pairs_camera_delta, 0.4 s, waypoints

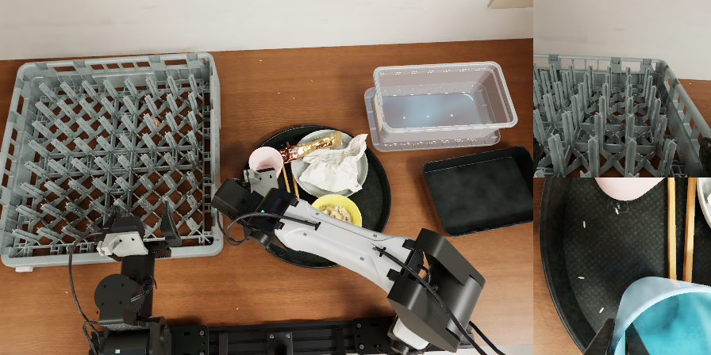R 6 81 819, 4 1 100, 98 -18 -3, 7. L -237 62 727, -7 -90 43, 100 -9 -2, 93. Camera 881, -1 -37 -93

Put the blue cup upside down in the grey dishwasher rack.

R: position x=-11 y=-74 z=-78 rotation rx=-0.3 ry=-24.1 rz=+10.7 grip=-7 | L: position x=+0 y=+0 z=+0
